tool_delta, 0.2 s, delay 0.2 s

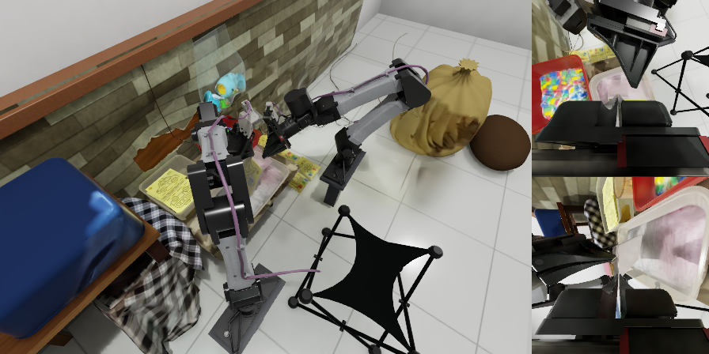R -7 623 574, -84 43 -32, 36 89 27, 2. L -50 617 575, 66 57 50, 61 0 -80, 1. Camera 1032, -1 79 61, 100 1 0

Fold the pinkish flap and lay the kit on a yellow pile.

R500496499502499499498 L505506493499504502499
